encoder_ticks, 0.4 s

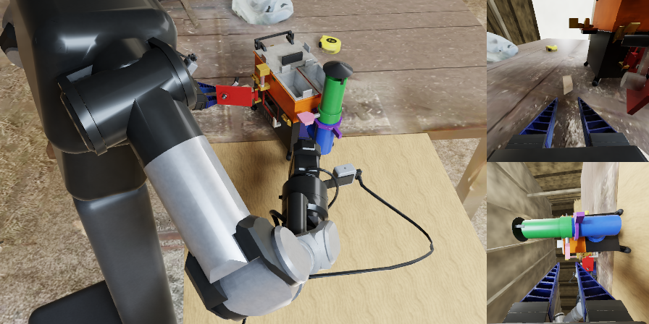R joints -18 -58 54 -90 -19 -44 25, 363 -93 178, 57 82 5, -1 6 -100, 33. L joints 18 36 -28 -92 67 -29 125, 344 289 25, 97 -6 -24, -6 -100 1, 42. Camera -108 -718 895, 32 61 -73, 89 -46 0
1842,1387,2665,1018,1836,1542,2336,33,2247,2459,1727,1000,2805,1715,3471,42

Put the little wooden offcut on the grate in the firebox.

1842,1386,2665,1018,1836,1542,2336,32,2188,2440,1730,1050,2812,1734,3468,42
